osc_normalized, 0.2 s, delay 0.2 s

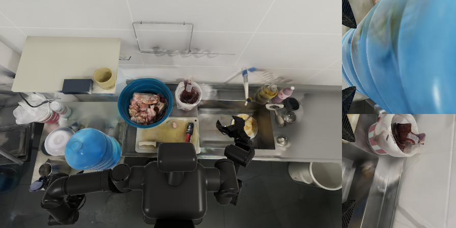R 375 -327 369, 78 23 -58, 29 -96 1, 95. L 30 568 207, 70 -1 -71, -1 -100 1, 95. Camera 41 12 1506, 29 1 -96, 1 -100 0

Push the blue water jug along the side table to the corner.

[0.000, 0.000, 0.000, 0.000, 0.000, 0.000, -1.00, 0.067, -0.007, 0.003, -0.001, -0.027, -0.008, -1.00]
